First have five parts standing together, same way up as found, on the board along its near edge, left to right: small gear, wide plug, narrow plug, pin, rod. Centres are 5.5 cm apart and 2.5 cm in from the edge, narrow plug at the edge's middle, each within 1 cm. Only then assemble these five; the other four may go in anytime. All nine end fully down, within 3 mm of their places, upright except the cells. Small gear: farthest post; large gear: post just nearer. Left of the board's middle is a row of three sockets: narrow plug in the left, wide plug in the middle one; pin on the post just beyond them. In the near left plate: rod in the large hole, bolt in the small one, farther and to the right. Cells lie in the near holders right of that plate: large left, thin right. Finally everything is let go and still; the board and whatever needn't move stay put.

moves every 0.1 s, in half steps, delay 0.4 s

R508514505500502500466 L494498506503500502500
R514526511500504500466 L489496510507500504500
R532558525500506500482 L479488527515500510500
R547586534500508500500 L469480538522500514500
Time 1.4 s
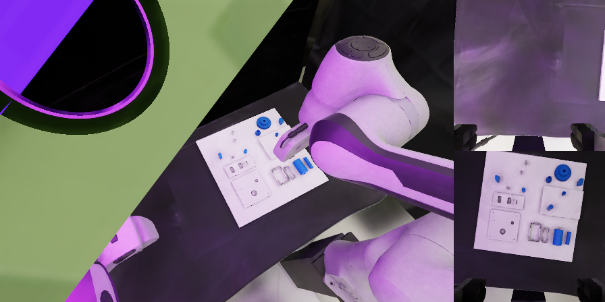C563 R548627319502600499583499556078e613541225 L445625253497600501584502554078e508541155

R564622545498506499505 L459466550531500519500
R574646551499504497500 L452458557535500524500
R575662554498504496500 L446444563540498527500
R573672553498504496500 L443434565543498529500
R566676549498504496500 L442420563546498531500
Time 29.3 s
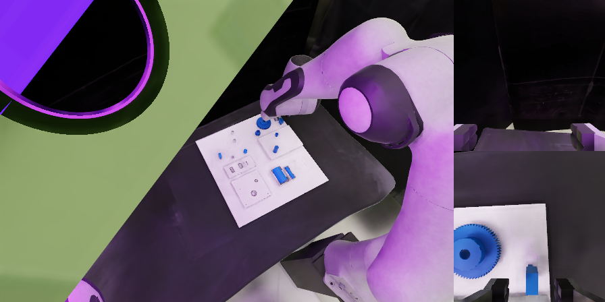C563 R557693389501600499592500539039e568561308 L423581282451553570583503556078e509541156

R499516509
R501514510
R501514510
R501514510
R500512507
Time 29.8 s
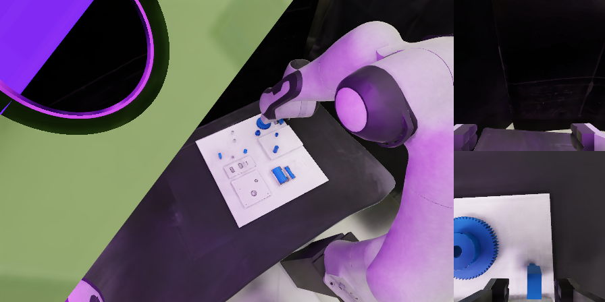C563 R557696388501600498592500539039e568562309 L423581282451553570583503556078e509541156

R499510506
R498506503
hold
hold
hold
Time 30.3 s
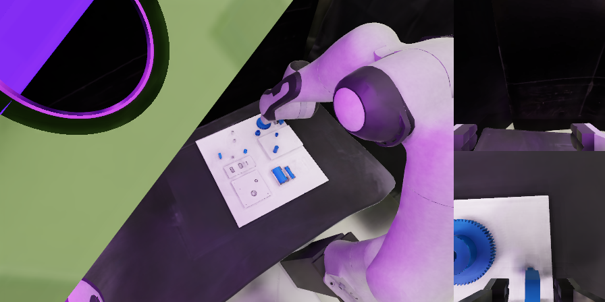C563 R557697389501600500592499539039e567563310 L423581282451553570583503556078e509541156

hold
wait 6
R501498498500502500468
R501498498500502500468
R501498498500502500482
hold
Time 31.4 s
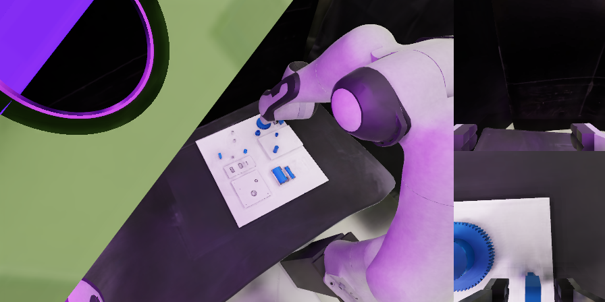C563 R557698389501600500592499539039e567564310 L423581282451553570583503556078e509541156

hold
hold
R501482498
R501464498
R499430490
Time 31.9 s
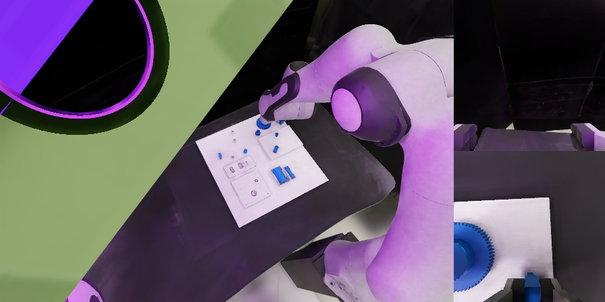C563 R557698389501600500592499539011e567563309 L423581282451553570583503556078e509541156

R498400480498500499490
R490400425
R480408374497498498490
R471438328496496495490
R469462304496496495490
R471478298
R474488300
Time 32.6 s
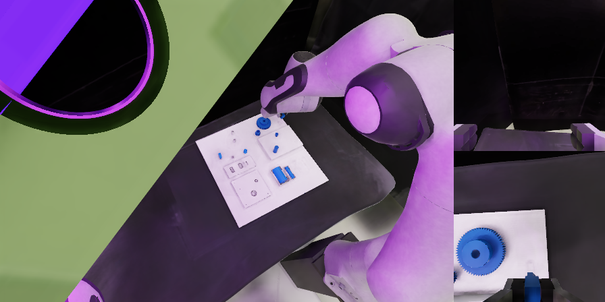C563 R555685387499600501592501539012e569556302 L423581282451553570583503556078e509541156

R477490304
R477488306504498498490
R476488308
R475488310
R474492312502498501490
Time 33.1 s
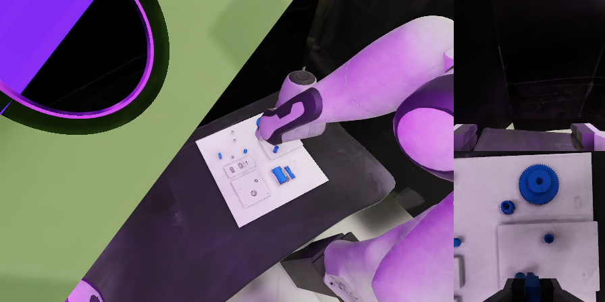C563 R547682354500600498591500541012e573544286 L423581282451553570583503556078e509541156

R473498313
R475516333502496501490
R479534352
R488554398
R496566439
